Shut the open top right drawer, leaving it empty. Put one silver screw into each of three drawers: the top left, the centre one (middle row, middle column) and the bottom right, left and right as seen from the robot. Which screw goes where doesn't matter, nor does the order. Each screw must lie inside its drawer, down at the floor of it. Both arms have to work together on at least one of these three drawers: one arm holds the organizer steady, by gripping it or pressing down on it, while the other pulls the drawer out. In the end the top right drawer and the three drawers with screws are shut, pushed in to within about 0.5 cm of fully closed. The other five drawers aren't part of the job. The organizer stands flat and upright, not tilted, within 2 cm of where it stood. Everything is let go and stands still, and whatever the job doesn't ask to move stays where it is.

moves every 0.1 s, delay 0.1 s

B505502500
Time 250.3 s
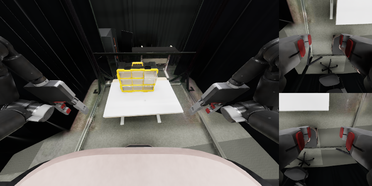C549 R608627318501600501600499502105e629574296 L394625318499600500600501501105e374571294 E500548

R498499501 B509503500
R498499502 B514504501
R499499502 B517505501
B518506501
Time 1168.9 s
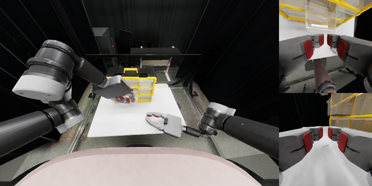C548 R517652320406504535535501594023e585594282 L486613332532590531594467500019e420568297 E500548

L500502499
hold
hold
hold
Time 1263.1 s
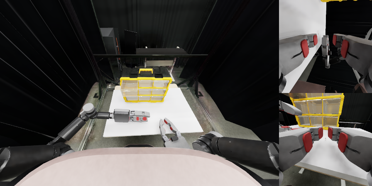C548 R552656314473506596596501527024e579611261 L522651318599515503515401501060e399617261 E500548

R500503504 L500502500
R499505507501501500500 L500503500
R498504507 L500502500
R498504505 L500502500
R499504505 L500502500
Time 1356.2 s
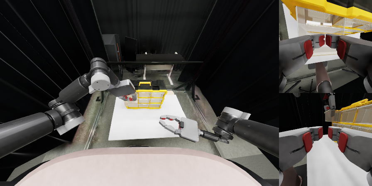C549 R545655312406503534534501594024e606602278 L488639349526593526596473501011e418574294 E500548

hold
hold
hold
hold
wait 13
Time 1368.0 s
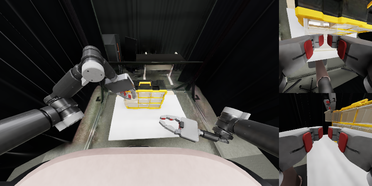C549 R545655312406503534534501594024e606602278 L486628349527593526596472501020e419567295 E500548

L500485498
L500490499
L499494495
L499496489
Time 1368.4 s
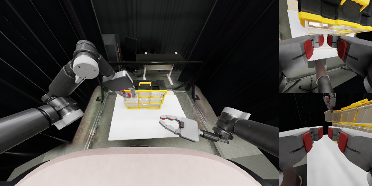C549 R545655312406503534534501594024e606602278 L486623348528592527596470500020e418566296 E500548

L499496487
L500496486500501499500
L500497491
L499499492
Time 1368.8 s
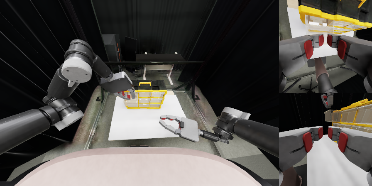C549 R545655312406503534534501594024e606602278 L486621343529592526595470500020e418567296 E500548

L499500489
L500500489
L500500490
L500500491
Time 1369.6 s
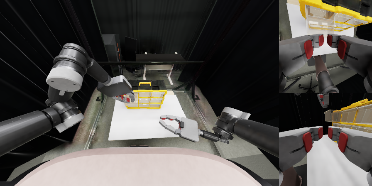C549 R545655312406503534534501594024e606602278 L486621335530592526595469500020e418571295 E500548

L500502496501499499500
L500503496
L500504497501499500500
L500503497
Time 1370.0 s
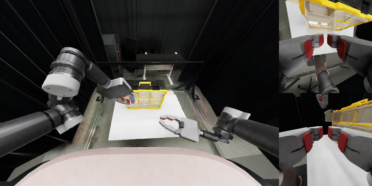C549 R545655312406503534534501594024e606602278 L486622333530591527595469500020e418573295 E500548

L500502497501500499500
L500502498
L499502498501500500500
L499501498
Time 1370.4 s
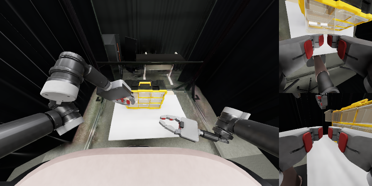C549 R545655312406503534534501594024e606602278 L486623332531591529595468500020e417575294 E500548

L500501498501499499500
L500501498
L500502498
L500502498
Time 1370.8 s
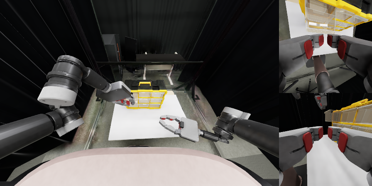C549 R545655312406503534534501594024e606602278 L486624331531590530594467501020e417577294 E500548

L500502498e504506497
L499501499501500500500e505507496
L501501498
L500501498
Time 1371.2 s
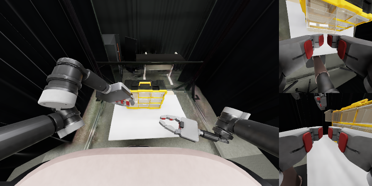C549 R545655312406503534534501594024e606602278 L485625331531590531594467501020e418579293 E500548

L500501498501500499500
hold
hold
hold
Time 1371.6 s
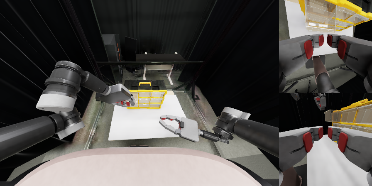C549 R545655312406503534534501594024e606602278 L486625330532589531594466500020e418580292 E500548

hold
hold
hold
hold
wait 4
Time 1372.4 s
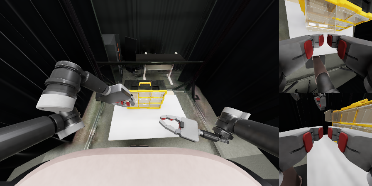C549 R545655312406503534534501594024e606602278 L486625330532589531594466500020e418580292 E500548

hold
hold
hold
hold
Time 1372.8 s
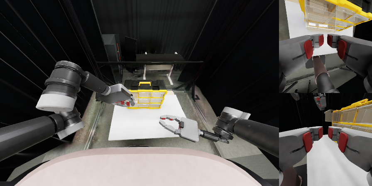C549 R545655312406503534534501594024e606602278 L486625330532589531594466500020e418580292 E500548

hold
hold
hold
hold
hold
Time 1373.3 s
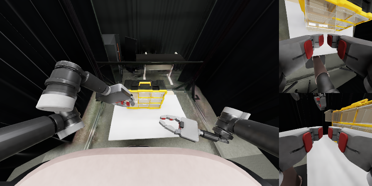C549 R545655312406503534534501594024e606602278 L486625330532589531594466500020e418580292 E500548

hold
hold
hold
hold
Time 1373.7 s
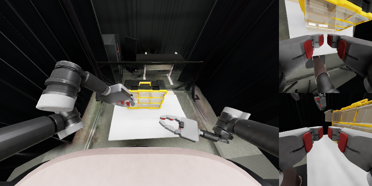C549 R545655312406503534534501594024e606602278 L486625330532589531594466500020e418580292 E500548

hold
hold
hold
hold
hold
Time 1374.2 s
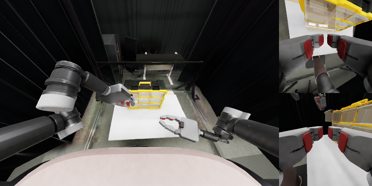C549 R545655312406503534534501594024e606602278 L486625330532589531594466500020e418580292 E500548

hold
hold
hold
hold
hold
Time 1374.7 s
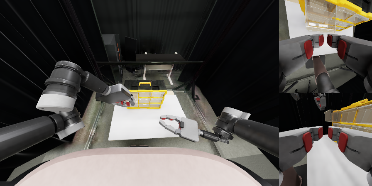C549 R545655312406503534534501594024e606602278 L486625330532589531594466500020e418580292 E500548

hold
hold
hold
hold
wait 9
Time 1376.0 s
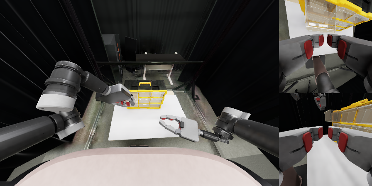C549 R545655312406503534534501594024e606602278 L486625330532589531594466500020e418580292 E500548

hold
hold
hold
hold
hold
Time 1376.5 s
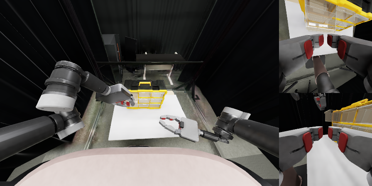C549 R545655312406503534534501594024e606602278 L486625330532589531594466500020e418580292 E500548

hold
hold
hold
hold
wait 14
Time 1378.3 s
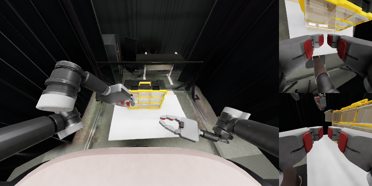C549 R545655312406503534534501594024e606602278 L486625330532589531594466500020e418581292 E500548

hold
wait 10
L500506500
L499512501
L499514501
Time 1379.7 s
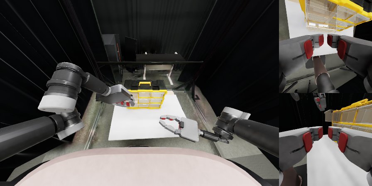C549 R545655312406503534534501594024e606602278 L486627330532589532594466501020e417582292 E500548

L499512500
L499512501e504512493
L499513502e505514492
L500514501
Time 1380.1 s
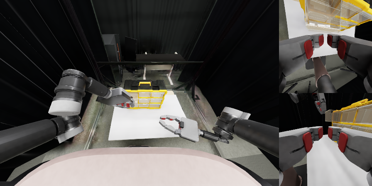C549 R545655312406503534534501594024e606602278 L485633331532589532594466500020e416586290 E500548

L499510501
L499505505
L500502510e505501498
L500501513e506500498
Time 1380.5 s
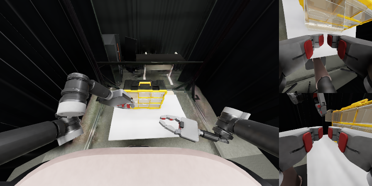C549 R545655312406503534534501594024e606602278 L485636332532589532594466500020e416589289 E500548

L501500513
L500499512
L499499512
L499500513
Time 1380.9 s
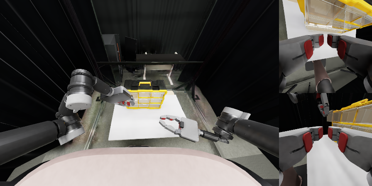C549 R545655312406503534534501594024e606602278 L485636338532589532594466501020e417588289 E500548

L499499514
L499499514
L500499513
L500499512
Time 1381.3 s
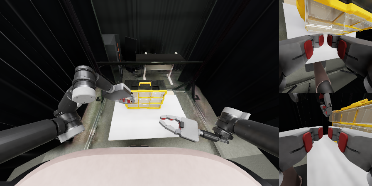C549 R545655312406503534534501594024e606602278 L485636344532589532594466500020e416586290 E500548

L500499511
L499499510
L499499509
L500499507
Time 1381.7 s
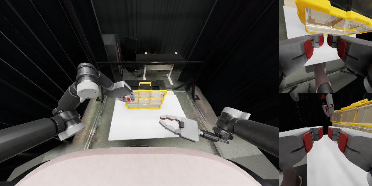C549 R545655312406503534534501594024e606602278 L485636348532589532594466501020e416584291 E500548

L500500506
L500500506
L500499506
L500499506
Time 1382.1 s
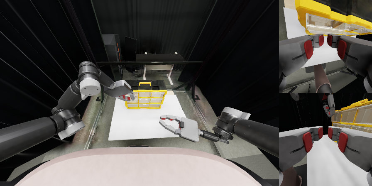C549 R545655312406503534534501594024e606602278 L484636351532589532594467501020e415583292 E500548

L500499505
L500499504
L500499504
L500500504
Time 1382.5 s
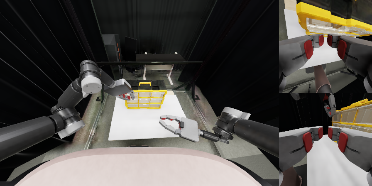C549 R545655312406503534534501594024e606602278 L484636353531589532594467501020e415582292 E500548

L500500503
L500499502
L500499502
L500499503
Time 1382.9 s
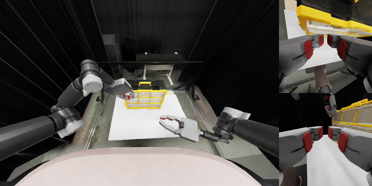C549 R545655312406503534534501594024e606602278 L484636354531589532594467501020e415581292 E500548

L500499503
L500499502
L501499502e496494503
L500500502e496494503
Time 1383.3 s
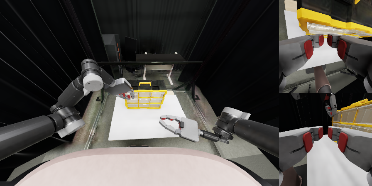C549 R545655312406503534534501594024e606602278 L484636355532589532594466501020e415581293 E500548

L498500503
L500499503
L500499503
L500499502
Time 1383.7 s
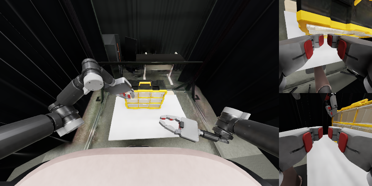C549 R545655312406503534534501594024e606602278 L484636356531589532594467501020e414579293 E500548

L500500502
hold
hold
hold
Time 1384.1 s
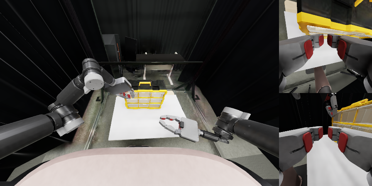C549 R545655312406503534534501594023e606602278 L484636357531589532594467501020e414579293 E500548

hold
hold
hold
hold
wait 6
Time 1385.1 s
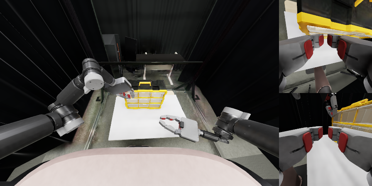C549 R545655312406503534534501594024e606602278 L484636357531589532594467501020e414579293 E500548

hold
hold
hold
hold
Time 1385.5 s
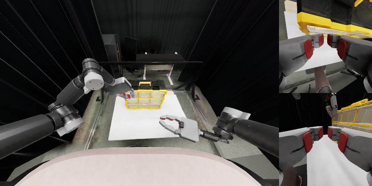C549 R545655312406503534534501594024e606602278 L484636357531589532594467501020e414579293 E500548

hold
hold
hold
hold
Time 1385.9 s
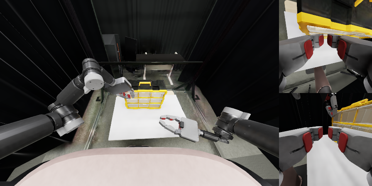C549 R545655312406503534534501594024e606602278 L484636357531589532594467501020e414579293 E500548

hold
hold
hold
hold
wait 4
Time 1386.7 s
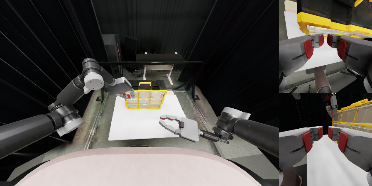C549 R545655312406503534534501594024e606602278 L484636357531589532594467501020e414579293 E500548

hold
hold
hold
hold
hold
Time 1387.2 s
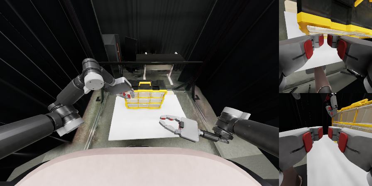C549 R545655312406503534534501594024e606602278 L484636357531589532594467501020e414579293 E500548

hold
hold
hold
hold
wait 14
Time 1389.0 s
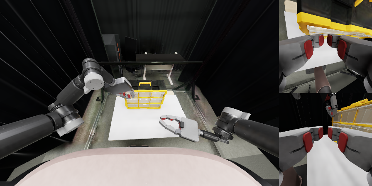C549 R545655312406503534534501594024e606602278 L484636357531589532594467501020e414579293 E500548

hold
hold
hold
hold
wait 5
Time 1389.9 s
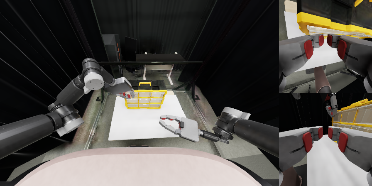C549 R545655312406503534534501594024e606602278 L484636357531589532594467501020e414579293 E500548

hold
hold
hold
hold
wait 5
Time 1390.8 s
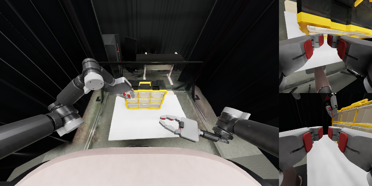C549 R545655312406503534534501594023e606602278 L484636357531589532594467501020e414579293 E500548

hold
hold
hold
hold
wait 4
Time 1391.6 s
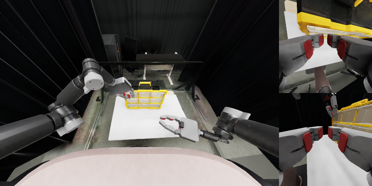C549 R545655312406503534534501594024e606602278 L484636357531589532594467501020e414579293 E500548

hold
hold
hold
L500499501
L500499502
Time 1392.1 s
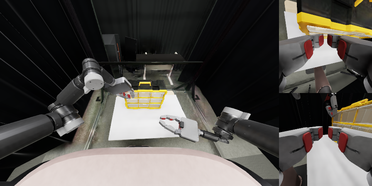C549 R545655312406503534534501594024e606602278 L484636357531589532594467501020e414579293 E500548

L500499502
L500500502
L500500502
L500499502
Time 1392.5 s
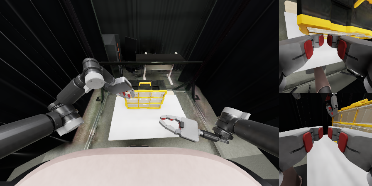C549 R545655312406503534534501594024e606602278 L484636358531589532594467501020e414578293 E500548

hold
hold
hold
hold
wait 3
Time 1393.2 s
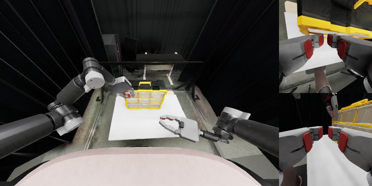C549 R545655312406503534534501594024e606602278 L484636358531589532594467501020e414578294 E500548

hold
hold
hold
hold
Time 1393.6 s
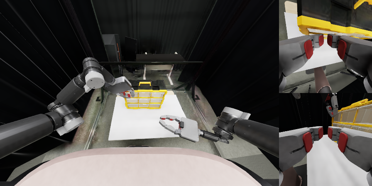C549 R545655312406503534534501594024e606602278 L484636358531589532594467501020e414578294 E500548

hold
hold
hold
hold
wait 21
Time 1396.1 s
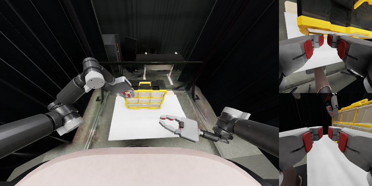C549 R545655312406503534534501594024e606602278 L484636358531589532594467501020e414578294 E500548

hold
hold
hold
hold
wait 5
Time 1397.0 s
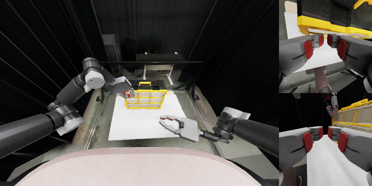C549 R545655312406503534534501594024e606602278 L484636358531589532594467501020e414578294 E500548

hold
hold
hold
hold
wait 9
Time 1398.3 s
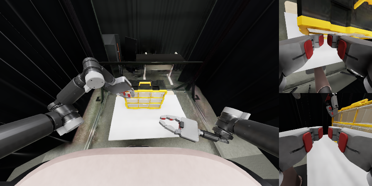C549 R545655312406503534534501594023e606602278 L484636358531589532594467501020e414578294 E500548

hold
hold
hold
hold
hold
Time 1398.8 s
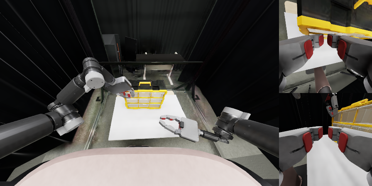C549 R545655312406503534534501594024e606602278 L484636358531589532594467501020e414578294 E500548

hold
hold
hold
hold
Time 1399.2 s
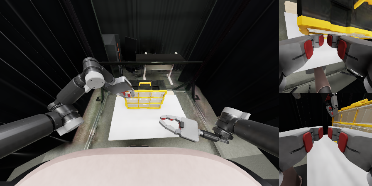C549 R545655312406503534534501594024e606602278 L484636358531589532594467501020e414578294 E500548

hold
hold
hold
hold
hold
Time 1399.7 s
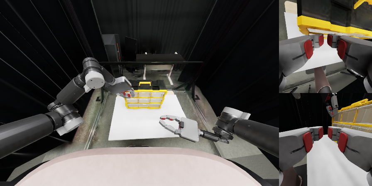C549 R545655312406503534534501594024e606602278 L484636358531589532594467501020e414578294 E500548

L500500501
L500500502
hold
hold
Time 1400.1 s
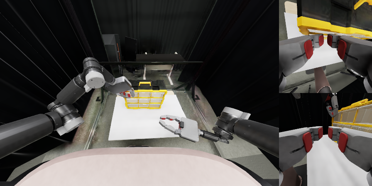C549 R545655312406503534534501594024e606602278 L484636359531589532594467501020e414578294 E500548

hold
hold
hold
hold
hold
